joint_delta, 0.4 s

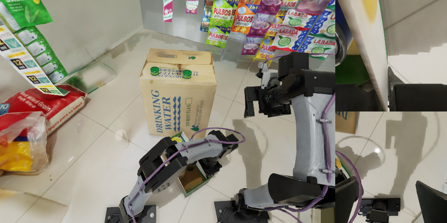R joints -12 84 111 -87 -5 -10, 271 -280 318, 50 -2 -87, -2 -100 1, 87. L joints -63 118 90 -67 -1 -85, 135 -112 46, -2 8 -100, 37 -92 -8, 5. Camera -81 65 797, 63 -1 -78, -5 -100 -2

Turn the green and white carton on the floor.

L502499497498510497495
